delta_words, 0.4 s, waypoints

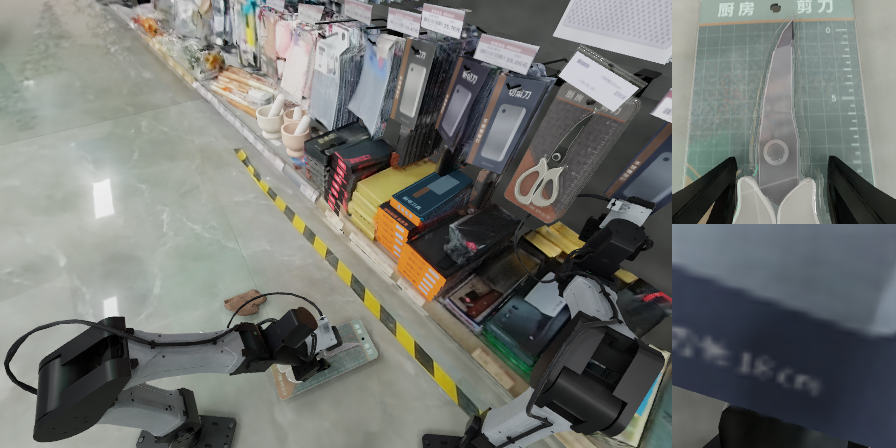R 666 463 481, 77 -10 63, 61 -18 -77, 27. L -15 766 289, 56 80 23, 39 -1 -92, 54. Camera 821, 2 72 70, 100 -3 0

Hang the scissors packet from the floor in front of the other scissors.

R left 32 up 20 near 25 tipaway 2 tipright 1 close 27 L right 26 up 64 away 17 tipaway 4 tipright 11 close 4
